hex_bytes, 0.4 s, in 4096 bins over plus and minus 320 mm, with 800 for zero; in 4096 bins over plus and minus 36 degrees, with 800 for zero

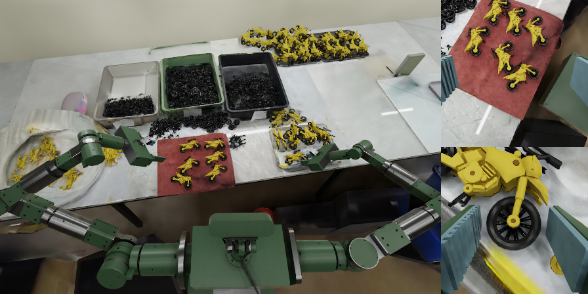R 437 1103 618, -41 83 37, 69 1 73, 48. L -261 812 496, 48 81 32, 55 1 -84, 86. Camera 1136, -1 85 53, 100 1 0

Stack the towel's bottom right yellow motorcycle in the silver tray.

81A7FD7D18027F78007C5800800800800800800000
